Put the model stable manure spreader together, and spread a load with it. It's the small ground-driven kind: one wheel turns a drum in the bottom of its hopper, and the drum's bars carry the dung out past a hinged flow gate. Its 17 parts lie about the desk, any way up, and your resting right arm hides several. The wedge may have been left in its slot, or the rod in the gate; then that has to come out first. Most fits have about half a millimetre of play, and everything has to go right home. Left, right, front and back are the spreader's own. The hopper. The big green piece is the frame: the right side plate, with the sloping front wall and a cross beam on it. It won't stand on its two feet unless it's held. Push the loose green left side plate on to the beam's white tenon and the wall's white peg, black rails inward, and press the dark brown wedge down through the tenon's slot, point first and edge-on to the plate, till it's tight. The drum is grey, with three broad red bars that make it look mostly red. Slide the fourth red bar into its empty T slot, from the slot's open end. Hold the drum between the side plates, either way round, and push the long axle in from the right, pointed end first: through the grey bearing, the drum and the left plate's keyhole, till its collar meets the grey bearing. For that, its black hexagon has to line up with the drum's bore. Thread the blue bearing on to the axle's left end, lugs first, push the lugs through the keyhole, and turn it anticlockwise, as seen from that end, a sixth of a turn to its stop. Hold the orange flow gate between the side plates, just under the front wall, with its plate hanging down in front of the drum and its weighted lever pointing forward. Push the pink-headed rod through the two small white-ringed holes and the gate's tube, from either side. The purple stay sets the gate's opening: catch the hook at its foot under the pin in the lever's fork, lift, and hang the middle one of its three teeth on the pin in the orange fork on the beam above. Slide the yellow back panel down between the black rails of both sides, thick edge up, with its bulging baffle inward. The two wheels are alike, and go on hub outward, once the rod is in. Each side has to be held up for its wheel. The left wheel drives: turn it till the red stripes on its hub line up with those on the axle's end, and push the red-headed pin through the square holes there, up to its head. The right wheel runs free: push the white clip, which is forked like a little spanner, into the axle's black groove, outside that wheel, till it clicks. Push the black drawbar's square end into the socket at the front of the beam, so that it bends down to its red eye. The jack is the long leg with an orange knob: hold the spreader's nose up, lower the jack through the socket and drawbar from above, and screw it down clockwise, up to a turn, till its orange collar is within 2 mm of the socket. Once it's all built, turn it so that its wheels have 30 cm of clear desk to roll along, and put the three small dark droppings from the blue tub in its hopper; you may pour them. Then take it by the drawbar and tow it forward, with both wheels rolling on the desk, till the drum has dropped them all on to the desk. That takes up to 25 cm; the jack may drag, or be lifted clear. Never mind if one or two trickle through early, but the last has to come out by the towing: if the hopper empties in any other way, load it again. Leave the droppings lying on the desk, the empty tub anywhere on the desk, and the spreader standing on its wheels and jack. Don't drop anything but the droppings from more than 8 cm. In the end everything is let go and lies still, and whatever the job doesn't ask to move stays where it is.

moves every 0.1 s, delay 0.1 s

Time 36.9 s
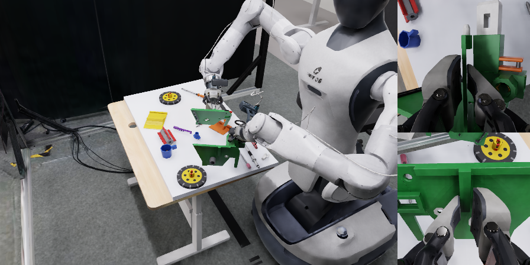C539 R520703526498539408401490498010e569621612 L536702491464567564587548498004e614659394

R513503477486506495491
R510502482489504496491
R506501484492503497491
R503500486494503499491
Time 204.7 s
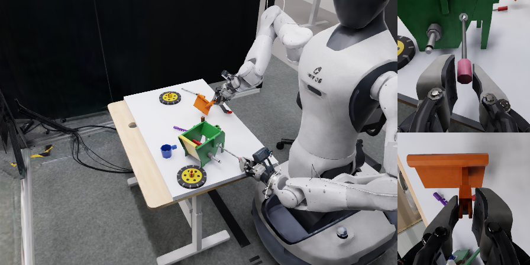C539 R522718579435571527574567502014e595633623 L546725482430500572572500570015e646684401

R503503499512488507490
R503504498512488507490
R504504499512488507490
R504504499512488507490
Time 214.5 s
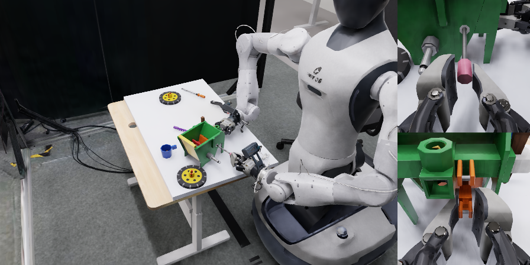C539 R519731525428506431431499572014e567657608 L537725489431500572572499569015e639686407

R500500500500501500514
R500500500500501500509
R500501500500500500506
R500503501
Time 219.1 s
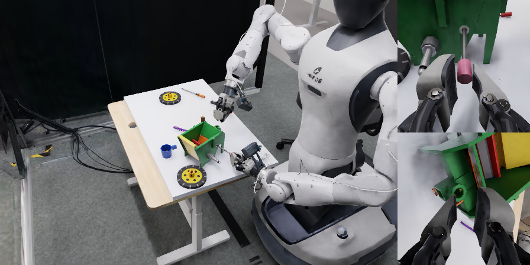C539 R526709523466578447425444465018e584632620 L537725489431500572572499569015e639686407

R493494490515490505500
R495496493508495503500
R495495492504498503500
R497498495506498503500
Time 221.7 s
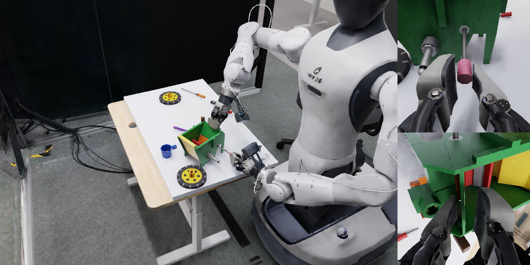C539 R519713515464587466437451440018e566648610 L537725489431500572572499569015e639686407

R500509497
R500509497
R500508497
R500506498500499499483
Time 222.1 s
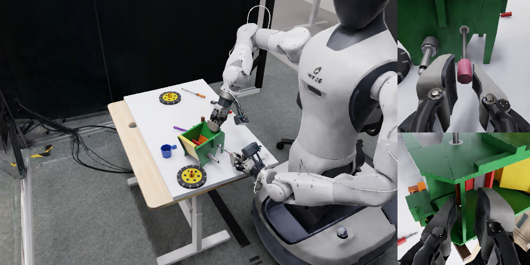C539 R518715514464587466437451440018e565649609 L537725489431500572572499569015e639686407

R501504498500499499483
R502503499500500500493
R502502499
R501501499
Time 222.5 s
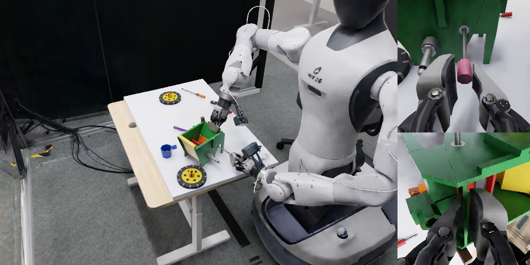C539 R518716514464587466438451439004e565649609 L537725489431500572572499569015e639686407

R501501499
R501501499
R501501499
R501501499
R501501499
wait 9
L495500505
L490500510
L487500512
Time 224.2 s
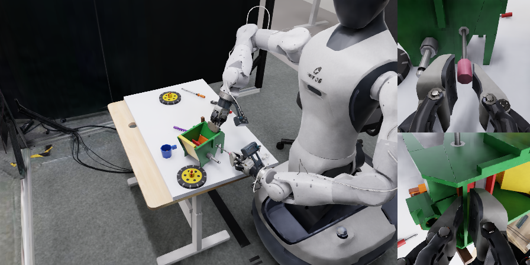C539 R518716514464587466437451439004e565649609 L536725490431500572572499569015e638686408

L487500511
L487500511
L487500511
L487500511
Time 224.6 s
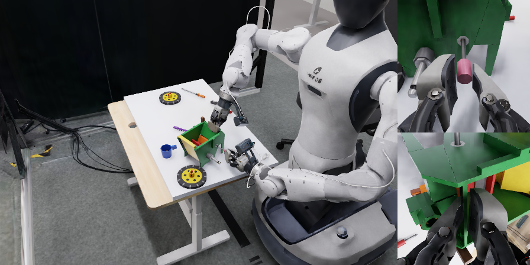C539 R518716514464587466437451440004e565649609 L531725495431500573573499569015e633687413

L489500510
L492499507
L493499506
L493499505
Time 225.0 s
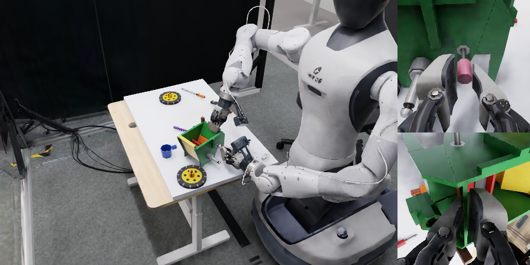C539 R518716514464587466437451440004e565649609 L528725499431500572572499569015e630688417

L494499505
L494499505
L494499505
L494499505
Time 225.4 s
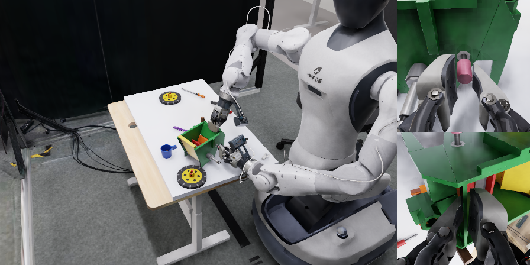C539 R518716514464587466437451440004e565649609 L526725501431500572572499569015e628688419

L496499504
L498499502
L499498501
L499498501
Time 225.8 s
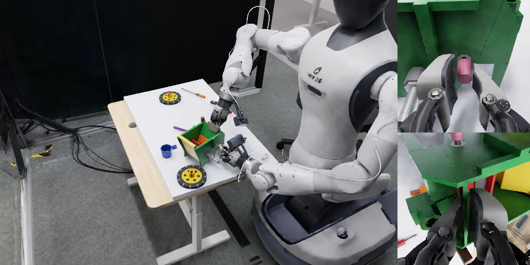C539 R518716514464587466437451440004e565649609 L524725502431501572572499569015e627688420

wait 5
L497499502
L495500504
L495500504
L498500502
R502501500
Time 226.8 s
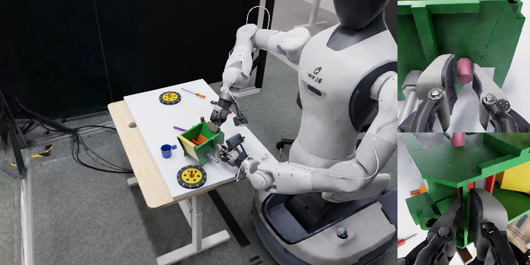C539 R518716514464587466438451440004e565649609 L523725503431500572572499569015e626687421

R502501500
R502501500
R502501499
R502501499
R503501500
R503501500
R502501499
R502501499
R503501500
R503501500
R502501499
R502501499 L500500501501500500514
R503501500 L500500501501500500510
R503501500 L500500501500500500507
R502501500 L499503497
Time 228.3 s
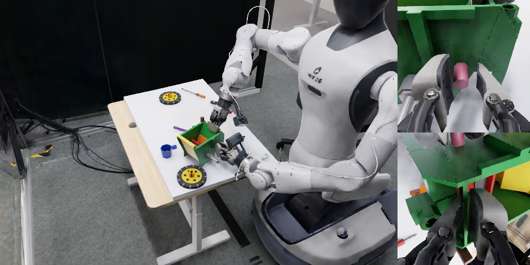C539 R518716514464587466438450440004e565649609 L523724504431499573573499569024e625687422

R502501500 L499503497
R503501500 L499503497
R503501500 L499503497
R503501500 L499503497
R502501500 L500502498
R502501500 L500502498
R502501500 L500502498
R502501500 L500502498
R502501500
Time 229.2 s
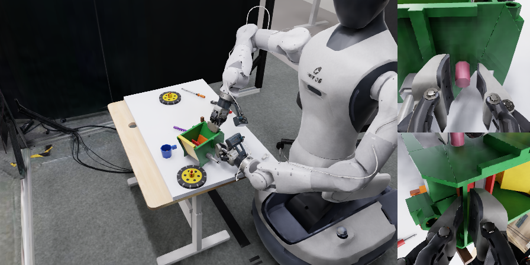C539 R518716514464587466438450440004e565649609 L523725504431500572572499569024e626687421

R502501500
R502501500
R502501500
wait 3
L511501489499501501500
L521501478497502502500
L518502481
R499493503503505493498 L508499494
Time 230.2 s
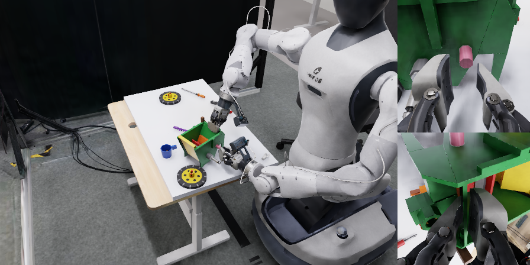C539 R518716514464587466438450440004e564650608 L527726498432501573573502568024e629687417

R496485505506510487498 L502498502
R489479505507511488497
R483477505507511490500
R481479506507512490500
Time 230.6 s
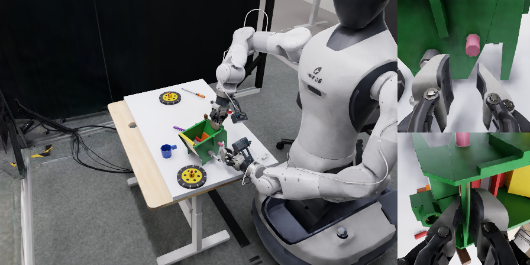C539 R520712516482596479421473445005e558650602 L528725497432500574574502568024e630687415

R481480507507512490500
R482483508507512490496e482484483
R483485509507513490496e481468484
R485490508505508495496 L500501499494504504500
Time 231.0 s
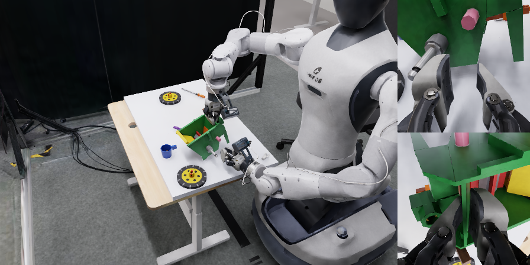C539 R518707518498599488411492455005e552648596 L529725497432500574574502568024e629687415

R487493506503504501496 L500502496487507507500
R492496503501502502497 L497502493484508509500
R493496503e499488501 L497501495484508509500
R493496503e499485501 L497501495485509508500
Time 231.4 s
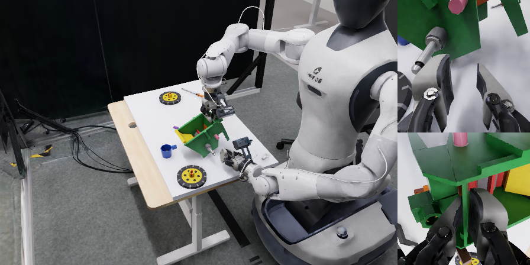C539 R516706519501600491409497459004e549642594 L529727497439508579579521558024e626683412

R493496503 L497501493484509508500
R493496503 L497501491484509508500
R494496502 L499500491484509508500
R494496502e500487500 L499500490484509508505
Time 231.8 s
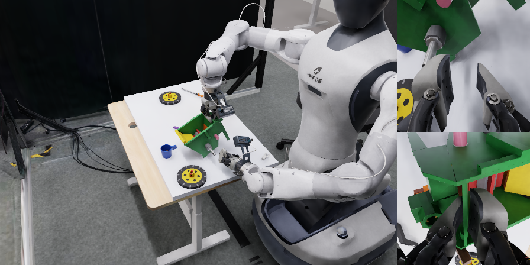C539 R516706519501600491409497459004e549639594 L528728494448520583581542540024e621678408

R494496502e500484500 L499500490485509508505
R494496503 L498500490485509508500
R494497502 L498501490484509508500
R493497501 L497500489484509508500
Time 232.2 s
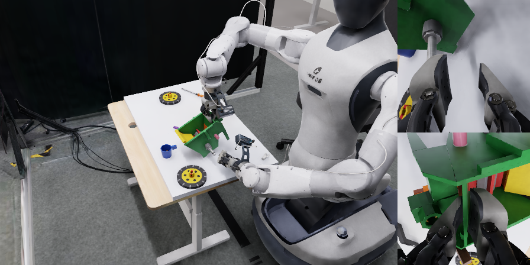C539 R516706519501600491409497459004e549635594 L528729490457535583578560515028e616671403

R494496501e500489499 L497499489484509508500
R494496502e500486499 L496499489484509508500
R494496502 L496499489485510508500
R494497502 L495499488484510507500
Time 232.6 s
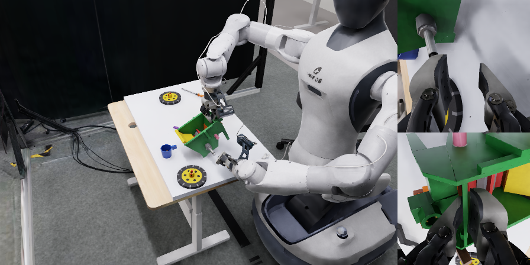C539 R516706519501600491409497459004e548633594 L527730486463549579571570490028e611664401

R494497501 L494499488484509507500
R494496501 L492498490485509508500e489486500
R494496501e500488499 L492498491485510508500
R494497501e500487499 L491497492485510508500
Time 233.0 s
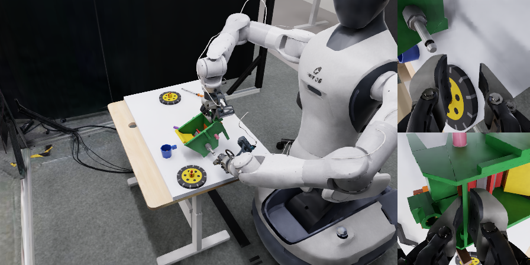C539 R516706519501600491409497459004e548632594 L525730482467561572561572467028e607658400

R494496502 L489497491484509508500
R494496502 L489498492484509508507
R494496502 L488497492485510508507
R494496502 L487497492485510508500
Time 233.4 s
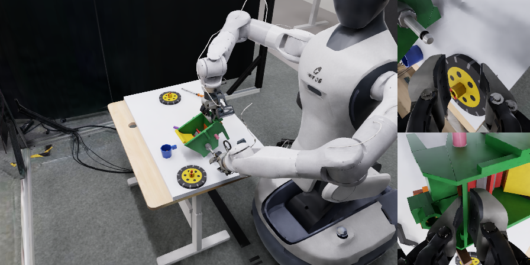C539 R516706519501600491409497459004e548629594 L521730479469572562546569444032e602652402

R494496501e500490499 L485498492484509508500
R494496501e500489499 L486498494484509507500
R494496502 L485498495484509508500
R494496501 L484498495484509508500
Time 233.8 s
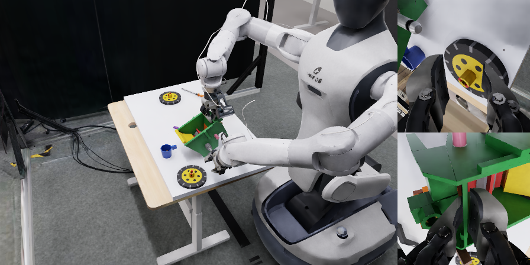C539 R516706519501600491409497459004e548627593 L516730476467581549530558424035e596645407

R494496501 L485498496484509508500
R494496501 L485498496484508508500
R494496501 L484498496484508508500
R494496501e501491499 L485499497484509507500
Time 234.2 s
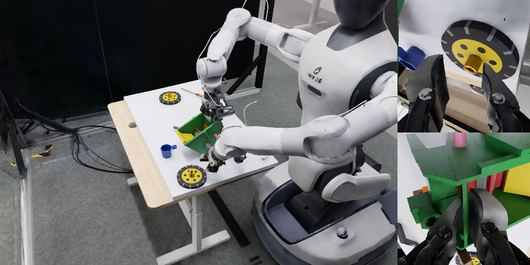C539 R516706519501600491409497459004e548626593 L510729475462586534513541410035e592640413

R494496501e501490499 L487499497484508507500
R495497501 L492499498490504504500
R495497500 L494500498491504504500
R495497500 L492501496489505505500
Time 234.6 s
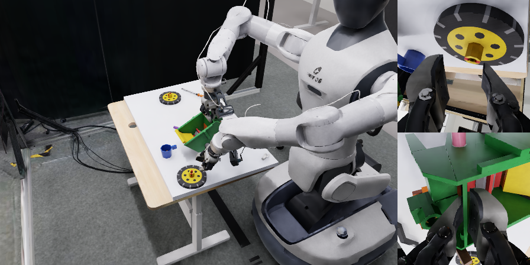C539 R516706519501600491409497459004e548624593 L505729474458588522501525403035e588637420

R495497500 L493500499489505504500
R495497500 L493500499489505504500
R495497500 L493500498488505505500
R496497500 L493501498489505505500
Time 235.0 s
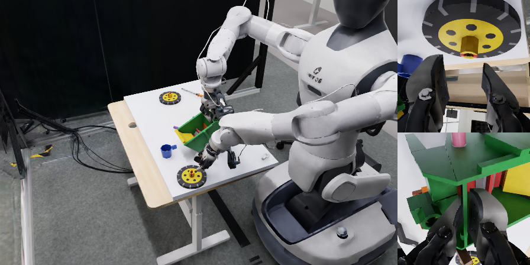C539 R516706520500600492409497459004e548624593 L503730473453588511492509401035e587636425

R497498500 L496500499494503503500
R498498499e500494499 L498499498
R498498499e500494499 L499499498
R499498499
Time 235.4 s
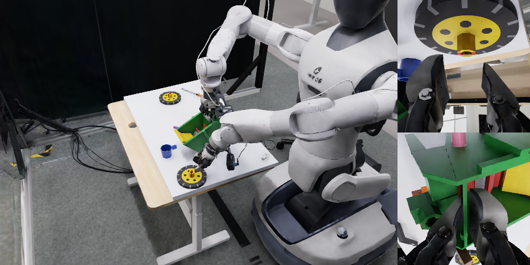C539 R515706520500600492409496460004e548624592 L501730473450586507488501401035e586635428

R499498499
R499498499
R499498499
R499498499
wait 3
L496507500
L493513501
L494516501500499499500
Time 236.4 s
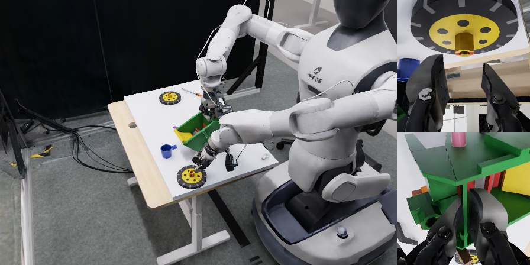C539 R515705520499600492409496460004e548623592 L500732473450586506488501401035e586636429

L495513501
L497508501
L497506501
L497507501
